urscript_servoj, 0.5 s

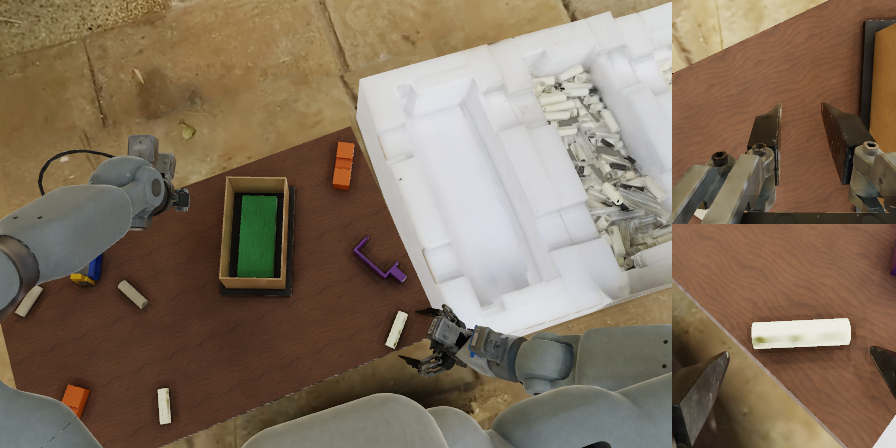R joints -52 6 -53 119 40 8 10, 224 -190 200, 45 54 -71, 77 -64 0, 90. L joints 131 69 -58 -84 -146 26 -14, 578 165 285, 25 -8 -97, -31 -95 0, 27. Camera 98 -5 1447, 29 -9 -95, -29 -96 0
servoj([-0.9037, 0.1126, -0.9308, 2.0820, 0.6925, 0.1376, 0.1721]) # right
rq_move(28) # right
servoj([2.2947, 1.2068, -1.0082, -1.4643, -2.5405, 0.4499, -0.2379]) # left
rq_move(188) # left

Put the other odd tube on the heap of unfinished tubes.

servoj([-0.8856, 0.1702, -0.9190, 2.0420, 0.6941, 0.1041, 0.1521]) # right
rq_move(27) # right
